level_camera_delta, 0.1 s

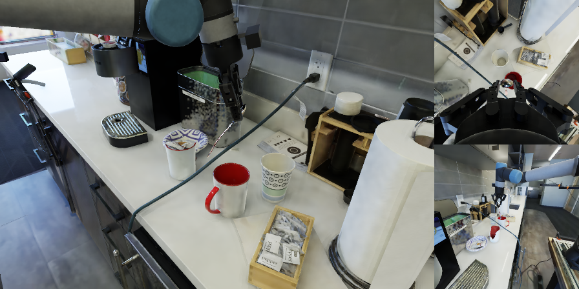R 48 278 588, 26 96 -5, -15 -2 -99, 34. Camera 545, 1 53 84, 100 -1 0

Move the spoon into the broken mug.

R417491562498551494466
